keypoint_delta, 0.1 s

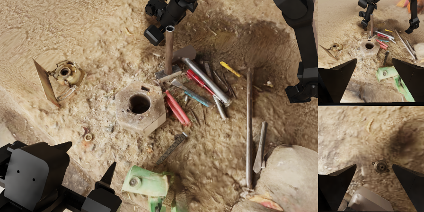R -5 525 536, -38 90 21, 57 5 82, 86. L -123 317 45, 29 67 69, 92 -1 -39, 86. Camera 592, -1 91 41, 100 1 0

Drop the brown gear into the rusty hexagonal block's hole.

R507509503502501514501496503 L500500500
